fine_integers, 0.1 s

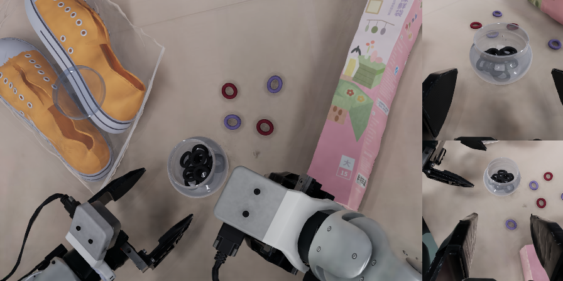R 217 -43 131, 27 69 -67, 93 -36 0, 49. L 220 99 48, 76 -55 -35, -59 -81 -1, 80. Camera 162 -191 713, 19 33 -93, 13 -94 -31
21701,-4265,13092,-20770,-14223,-9227,4894,22038,9887,4772,22174,-7265,15423,8049

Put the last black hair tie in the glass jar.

21621,-4322,12974,-20837,-14168,-9168,4976,18806,10163,9531,21817,-7001,15704,8176
